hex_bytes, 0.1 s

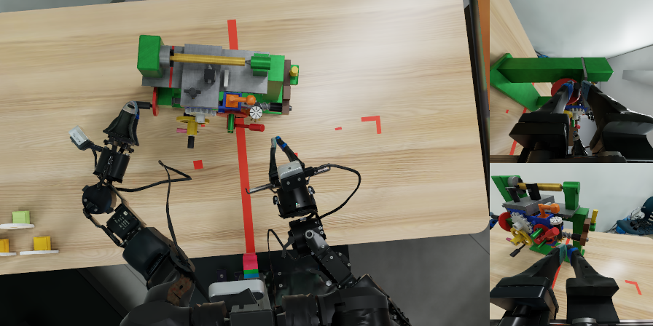R 60 1260 150, -29 18 94, 96 1 29, 0. L -222 1269 219, 32 -2 95, 0 -100 -2, 14. Camera 1470, 0 100 8, 100 0 0

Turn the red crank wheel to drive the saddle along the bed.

800800800800800800FFF7FF7DF7F8800800800FFF
